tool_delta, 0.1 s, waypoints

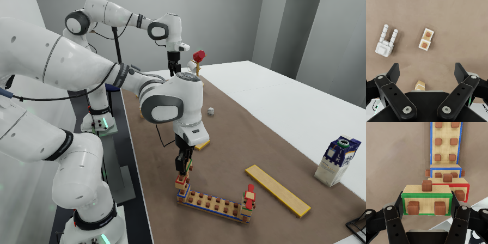R 8 519 524, -1 100 3, -33 2 -94, 64. L -53 408 1155, 0 100 0, 39 0 -92, 87. Camera 647, 0 53 85, 100 0 0

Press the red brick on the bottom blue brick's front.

R508506504497501499460 L500500500500500499500
